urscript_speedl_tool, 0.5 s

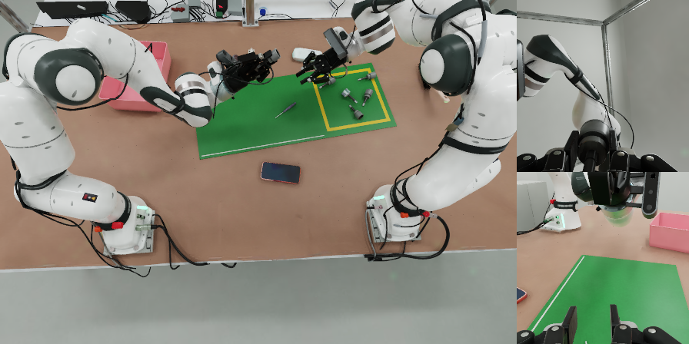R 174 821 657, -85 36 -38, -41 -2 91, 34. L 46 653 601, 82 -54 17, -53 -84 -11, 32. Camera 1018, 1 95 31, 100 -1 0

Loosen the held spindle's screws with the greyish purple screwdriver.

speedl(in_tool([-0.112, 0.014, 0.010, 0.16, -0.05, -0.06]), a=5) # right
rq_move(156) # right
speedl(in_tool([-0.001, 0.000, 0.001, 0.00, 0.00, 0.00]), a=5) # left
rq_move(255) # left
